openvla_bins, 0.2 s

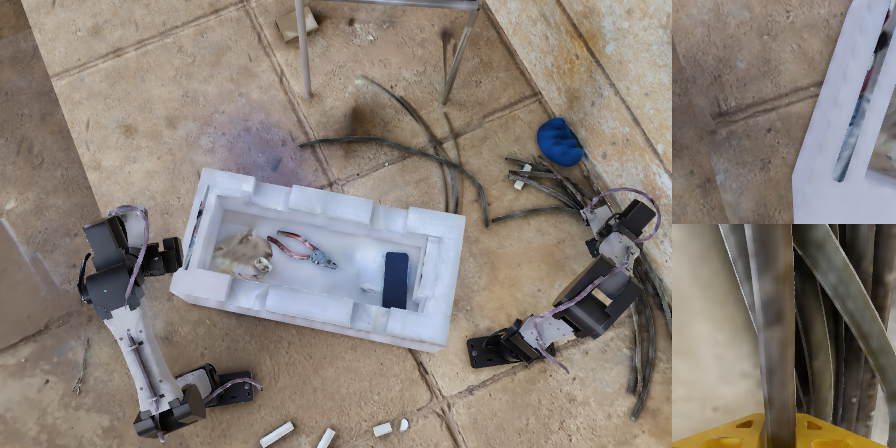R 668 59 1516, 37 12 92, 86 -42 -29, 8. L -375 52 1233, -5 -20 98, 99 -13 3, 94. Camera 1511, -1 -27 -96

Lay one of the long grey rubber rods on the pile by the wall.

128 128 128 128 128 128 0 128 128 128 128 128 128 255
